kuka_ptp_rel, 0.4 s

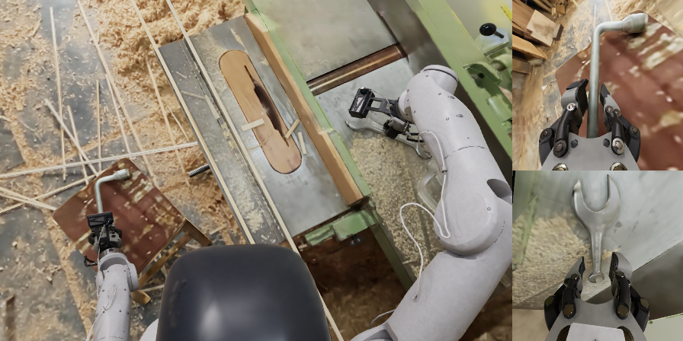R joints -138 63 100 -62 7 -48 29, 544 -408 50, 13 -3 -99, 90 -41 13, 46. L joints 98 -87 -96 -68 95 15 0, 343 407 -300, 74 40 -55, 25 -91 -33, 19. Camera 157 3 1002, 27 -6 -96, -2 -100 6

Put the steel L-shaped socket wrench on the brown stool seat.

R: PTP_REL {A1 -0.21, A2 -0.02, A3 0.03, A4 0.13, A5 -0.08, A6 0.06, A7 -0.11}
R: GRIP(46.2)
L: PTP_REL {A1 -0.03, A2 0.24, A3 -0.45, A4 0.27, A5 -1.02, A6 -1.22, A7 0.39}
L: GRIP(0.0)
